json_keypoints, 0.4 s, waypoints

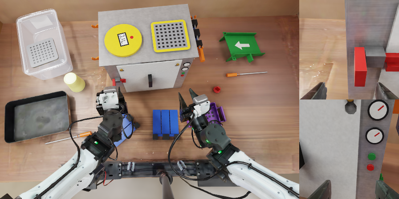R 267 -100 187, 95 32 -8, 32 -95 1, 39. L 293 170 164, 96 9 -27, 9 -100 -1, 45. Camera 64 30 783, 30 0 -96, -2 -100 -1
{"right": {"points": [153.7, -137.6, 195.6, 257.8, -71.8, 186.3, 276.5, -127.6, 186.8]}, "left": {"points": [178.5, 158.9, 197.4, 296.4, 137.8, 164.2, 290.2, 202.4, 164.7]}}

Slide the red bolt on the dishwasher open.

{"right": {"points": [139.7, -63.4, 194.9, 253.5, -16.1, 187.8, 262.6, -73.8, 188.5]}, "left": {"points": [189.8, 165.9, 200.9, 308.5, 144.1, 171.2, 302.6, 208.2, 170.6]}}
